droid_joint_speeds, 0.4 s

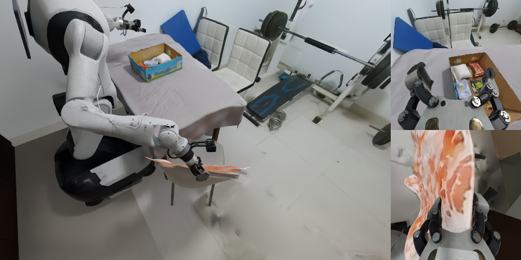R joints -124 -46 137 -84 -58 -1 42, 193 -789 76, 35 -60 -72, -45 -78 43, 69. L joints 105 -74 -108 -133 62 -8 -37, 436 316 277, 96 -13 -26, -13 -99 1, 120. Camera -52 -1027 782, 39 51 -77, 82 -57 4

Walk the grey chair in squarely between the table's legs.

[0.18, 0.16, -0.19, 0.16, -0.01, -0.07, -0.07, 0.46, 0.00, 0.00, 0.00, 0.00, 0.00, 0.00, 0.00, 0.00]
